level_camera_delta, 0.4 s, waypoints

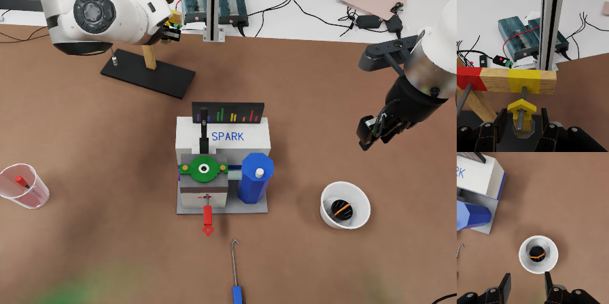R 321 523 332, 0 100 0, 93 0 36, 46. L -130 620 717, 21 68 71, 96 -1 -27, 46. Camera 848, 6 87 49, 100 -7 0

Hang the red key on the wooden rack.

R499500500500500500499 L476467432502513514501
